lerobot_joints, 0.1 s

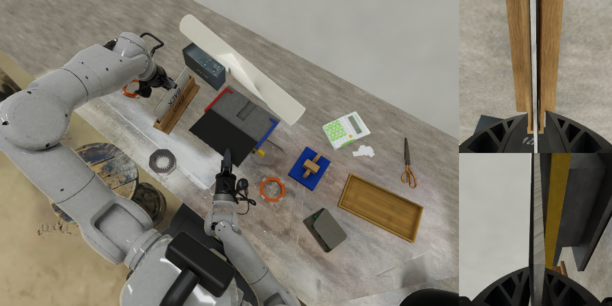R joints -81 -74 22 -114 96 -40 -18, 367 163 99, 86 51 -5, -6 1 -100, 5. L joints 106 49 -75 -91 43 -43 6, 443 479 166, 34 4 -94, -13 99 0, 24. Camera 119 -26 954, 28 20 -94, 57 -82 0
{"right_j1.pos": -81.0, "right_j2.pos": -74.1, "right_j3.pos": 22.5, "right_j4.pos": -113.6, "right_j5.pos": 95.6, "right_j6.pos": -39.9, "right_j7.pos": -18.5, "right_grip.pos": 5, "left_j1.pos": 106.1, "left_j2.pos": 49.1, "left_j3.pos": -75.1, "left_j4.pos": -91.4, "left_j5.pos": 42.7, "left_j6.pos": -42.7, "left_j7.pos": 5.9, "left_grip.pos": 27}

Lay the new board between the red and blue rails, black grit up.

{"right_j1.pos": -81.1, "right_j2.pos": -74.8, "right_j3.pos": 24.5, "right_j4.pos": -112.0, "right_j5.pos": 96.5, "right_j6.pos": -37.8, "right_j7.pos": -17.3, "right_grip.pos": 0, "left_j1.pos": 106.1, "left_j2.pos": 49.1, "left_j3.pos": -75.1, "left_j4.pos": -91.4, "left_j5.pos": 42.7, "left_j6.pos": -42.7, "left_j7.pos": 5.9, "left_grip.pos": 26}
